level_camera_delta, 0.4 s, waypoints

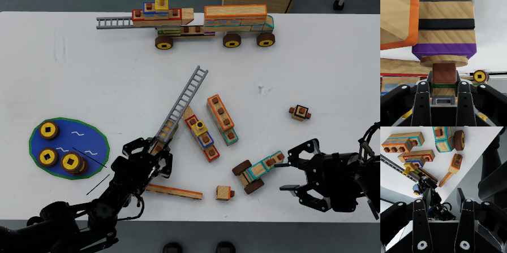R 192 789 105, -62 78 8, 22 27 -94, 46. L -73 966 221, 42 49 76, -87 -1 49, 32. Camera 1005, 0 97 26, 100 0 0

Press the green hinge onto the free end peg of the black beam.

R500500500500500500501 L498504498499499501515
